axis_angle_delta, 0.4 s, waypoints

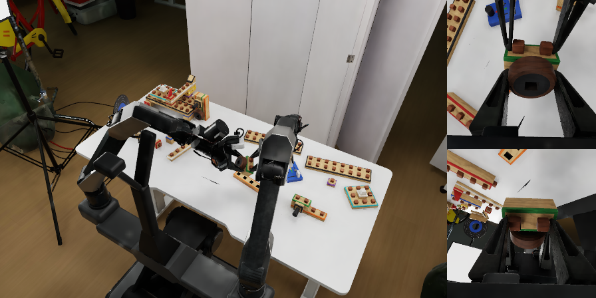R 319 -159 159, -8 58 -81, -85 -46 -24, 45. L 297 -116 156, 49 -57 -66, -84 -52 -17, 51. Camera -457 -517 1042, 61 38 -69, 53 -85 0

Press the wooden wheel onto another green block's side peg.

right position: -1.2 1.4 1.1; rotation: 0.76 0.35 0.55 3.5; gripper: 0.0
left position: 0.5 -0.3 -1.2; rotation: 0.83 0.55 0.10 2.5; gripper: 1.0
